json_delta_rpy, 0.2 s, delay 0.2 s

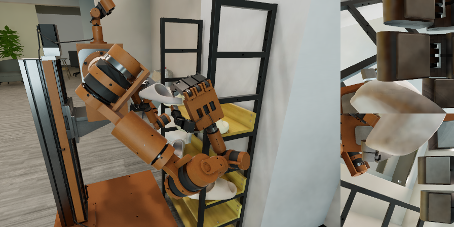R 270 -218 1007, -10 95 -31, -49 -32 -81, 32, tips -136 -56 128, -140 -99 126, -108 -120 124, -86 -145 113. L 220 -2 990, 47 -88 2, 35 20 91, 0, tips -140 69 118, -130 100 116, -65 82 89, -43 105 78. Camera -31 -916 1230, 35 87 -34, 93 -37 0

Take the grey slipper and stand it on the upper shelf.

{"right": {"position": {"x": 5.3, "y": -20.9, "z": 0.7}, "rotation": {"roll": -0.2, "pitch": 0.1, "yaw": 0.2}, "grip": 0.65, "thumb": {"thumb_x": 1.0, "thumb_y": 5.0, "thumb_z": 4.3}, "index": {"index_x": -20.1, "index_y": -15.4, "index_z": -0.7}, "middle": {"middle_x": -20.1, "middle_y": -16.6, "middle_z": -0.4}, "ring": {"ring_x": -18.8, "ring_y": -16.7, "ring_z": -0.3}}, "left": {"position": {"x": -0.2, "y": 0.4, "z": -0.2}, "rotation": {"roll": 0.0, "pitch": 0.0, "yaw": 0.1}}}
